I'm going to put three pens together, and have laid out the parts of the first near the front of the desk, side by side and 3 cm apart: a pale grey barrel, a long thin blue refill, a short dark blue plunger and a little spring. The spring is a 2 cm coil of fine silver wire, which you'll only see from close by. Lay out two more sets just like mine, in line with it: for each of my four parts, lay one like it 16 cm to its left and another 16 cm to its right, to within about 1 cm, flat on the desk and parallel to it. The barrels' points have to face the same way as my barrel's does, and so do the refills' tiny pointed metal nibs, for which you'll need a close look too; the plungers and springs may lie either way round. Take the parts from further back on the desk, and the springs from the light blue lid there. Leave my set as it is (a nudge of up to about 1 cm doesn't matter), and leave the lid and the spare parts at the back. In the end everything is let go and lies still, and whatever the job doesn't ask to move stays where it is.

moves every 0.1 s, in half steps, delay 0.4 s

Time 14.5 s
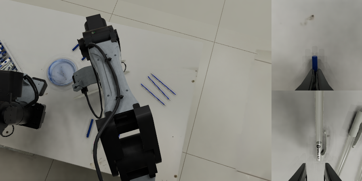C571 R481699318501600496464504593023 L427700297505597524597501476005

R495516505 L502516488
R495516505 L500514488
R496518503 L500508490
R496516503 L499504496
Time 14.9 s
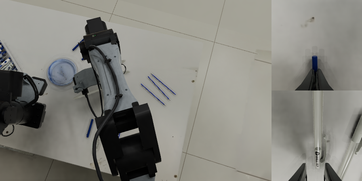C571 R481701319501600497464504593023 L427700298505597525597501476005

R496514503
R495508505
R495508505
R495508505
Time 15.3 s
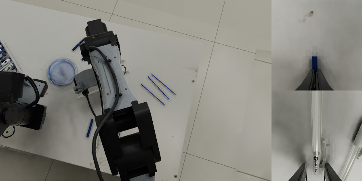C571 R481704319501600496464504593023 L427702296505597523597500477005

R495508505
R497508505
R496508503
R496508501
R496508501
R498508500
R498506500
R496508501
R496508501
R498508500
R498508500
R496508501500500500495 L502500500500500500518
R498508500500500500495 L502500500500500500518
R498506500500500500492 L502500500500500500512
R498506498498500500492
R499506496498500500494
